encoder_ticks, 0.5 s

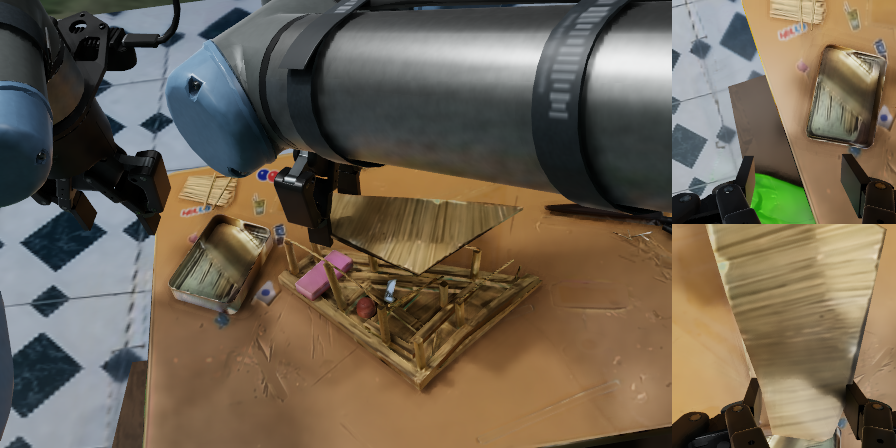R joints -47 -119 -84 -69 95 160, 556 65 119, -8 4 -100, -88 47 9, 55. L joints -78 -103 -109 -50 86 25, 581 269 122, 14 -5 -99, -26 -97 1, 61. Camera -2 18 714, 68 6 -74, -5 -99 -13
1514,696,1095,1258,3127,3870,55,1157,872,811,1475,3027,2335,61

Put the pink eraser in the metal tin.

1442,844,886,1314,3123,3798,40,1073,913,726,1546,2954,2552,60
